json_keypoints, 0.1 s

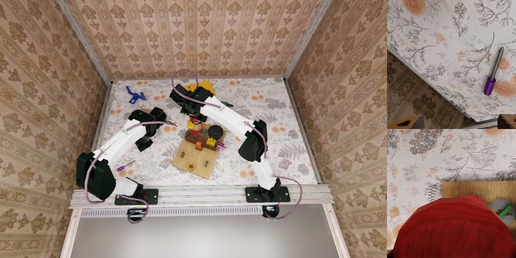R 344 19 206, 47 -5 -88, -35 -93 -14, 67. L 216 290 163, 15 49 -86, -72 -54 -44, 42. Camera -169 16 958, 49 2 -87, -1 -100 -3
{"right": {"points": [287.5, 24.8, 311.4, 359.7, 59.3, 211.9, 328.9, -21.6, 199.8]}, "left": {"points": [198.6, 231.2, 266.1, 194.2, 273.6, 149.7, 238.8, 307.1, 176.8]}}

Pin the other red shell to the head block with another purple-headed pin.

{"right": {"points": [283.6, 37.5, 289.0, 352.7, 38.7, 188.1, 334.3, -4.6, 186.0]}, "left": {"points": [194.8, 268.2, 256.4, 166.4, 301.4, 140.4, 217.4, 334.7, 154.2]}}
